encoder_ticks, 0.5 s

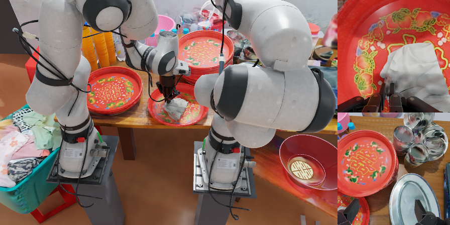R joints 0 -65 -8 -162 -6 127 -7, 352 -328 403, 51 0 -86, 4 -100 2, 89. L joints 75 -19 -130 -148 -36 156 15, 285 -41 39, 1 0 -100, -62 -78 -1, 11. Camera -641 -126 914, 69 6 -72, 8 -100 0
2043,1307,1954,201,1982,3498,1968,89,2902,1833,563,362,1634,3826,2220,11

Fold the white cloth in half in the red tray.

2043,1307,1954,201,1982,3498,1968,89,2902,1839,566,362,1637,3822,2218,3
